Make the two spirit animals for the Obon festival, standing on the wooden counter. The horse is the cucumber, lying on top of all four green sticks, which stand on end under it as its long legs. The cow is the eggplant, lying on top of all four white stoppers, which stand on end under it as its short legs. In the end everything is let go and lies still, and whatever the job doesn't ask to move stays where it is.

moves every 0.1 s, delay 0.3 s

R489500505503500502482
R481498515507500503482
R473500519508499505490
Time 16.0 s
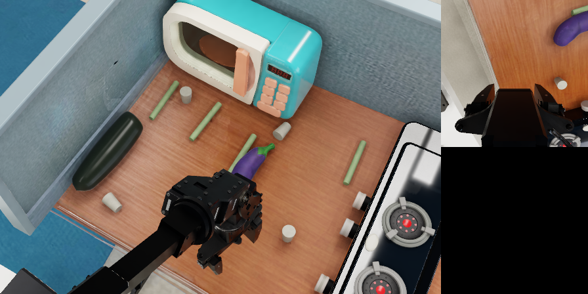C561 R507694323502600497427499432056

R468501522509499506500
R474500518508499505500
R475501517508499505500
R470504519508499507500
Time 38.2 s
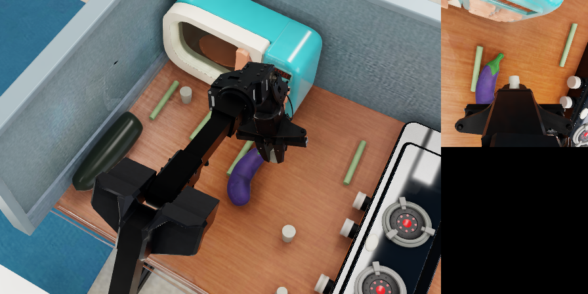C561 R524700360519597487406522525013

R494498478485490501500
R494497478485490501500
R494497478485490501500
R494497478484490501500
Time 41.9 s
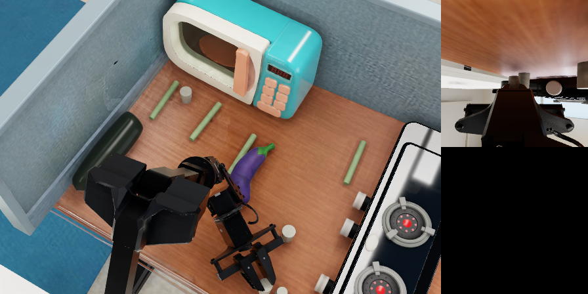C561 R520708314545548425414498448013

R500501500500500500517
R500501500500500500510
hold
hold
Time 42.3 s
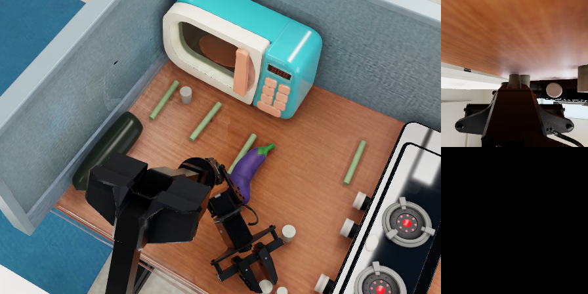C561 R520709314545548425414498448023

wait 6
R497493506501500500500
R493487512
R491485519505501501510
R489484523508501502510
R488484528511502503505
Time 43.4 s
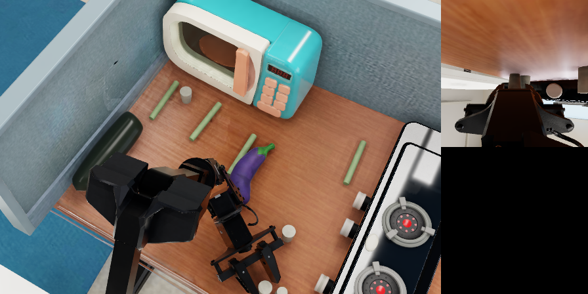C561 R520709314544548424414498449029

R487486531513504504500
R487486534515505504500
R486486534516505504500
R485488536517504504500
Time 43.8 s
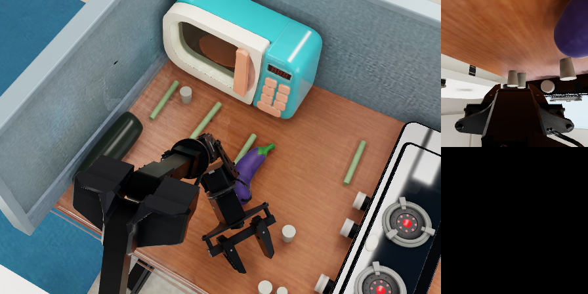C561 R516705323539559430412501452038

R485491536518505504500
R491493523511502502500
R489496521509502502500
R484500528512504505500
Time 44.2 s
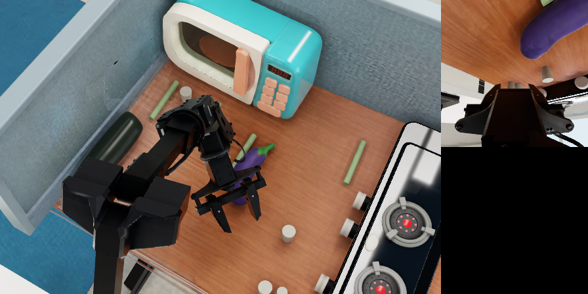C561 R511702337530576442408505460038

R482500535515505505500
R481499536516505505500
R481499535516504505500
R482499535516504504500
